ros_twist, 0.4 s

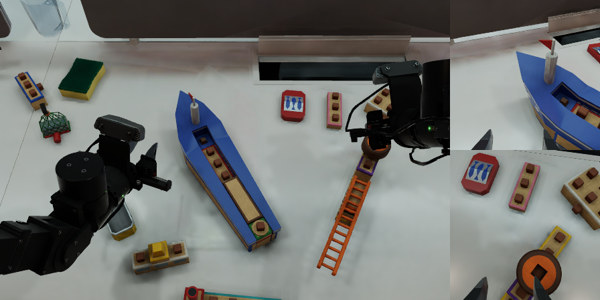R 449 -262 151, 61 16 -78, 22 -97 -3, 33. L 418 146 123, 90 -30 -30, -32 -95 -1, 35. Camera -3 -8 719, 57 2 -82, 3 -100 0

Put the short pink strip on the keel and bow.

right_twist: {linear: {x: 0.129, y: 0.041, z: -0.052}, angular: {x: -0.05, y: 0.18, z: -0.36}}
right_gripper: {position: 0.033}
left_twist: {linear: {x: -0.079, y: 0.118, z: 0.044}, angular: {x: 0.09, y: 0.23, z: -0.11}}
left_gripper: {position: 0.036}
